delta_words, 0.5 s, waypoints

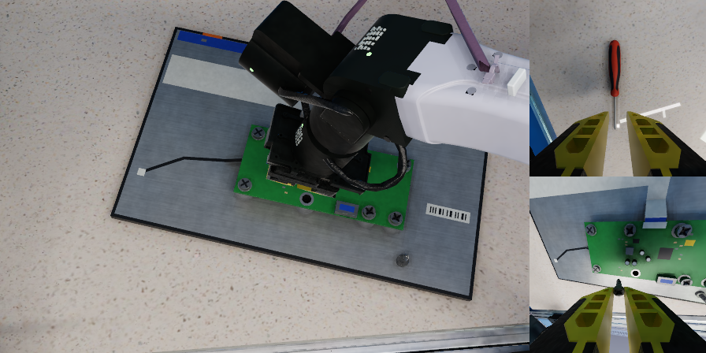R 45 623 250, -21 98 4, 95 22 -20, 13. L -399 633 375, 12 95 31, 98 -6 -18, 22. Camera 711, 2 93 37, 100 -2 0

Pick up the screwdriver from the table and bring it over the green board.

R right 9 down 7 near 4 tipnear 2 cw 1 tipright 9 close 13 L left 9 down 32 near 2 tipnear 1 cw 1 tipleft 6 open 1
